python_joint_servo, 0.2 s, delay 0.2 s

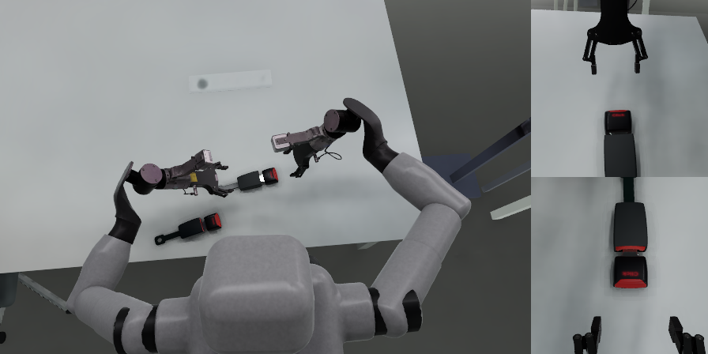R joints 63 42 -77 -79 18 17 67, 437 -109 93, -9 50 -86, 98 18 0, 70. L joints -17 42 29 -94 -12 21 -62, 401 95 89, 14 -78 -61, -98 -17 0, 70. Camera 25 -13 1211, 32 -1 -95, -8 -100 -1
right.servo_j([1.095, 0.742, -1.337, -1.375, 0.316, 0.289, 1.176])
right.gripper.move(0.070)
left.servo_j([-0.303, 0.728, 0.514, -1.643, -0.203, 0.358, -1.074])
left.gripper.move(0.070)

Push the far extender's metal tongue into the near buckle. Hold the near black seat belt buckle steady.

finish()
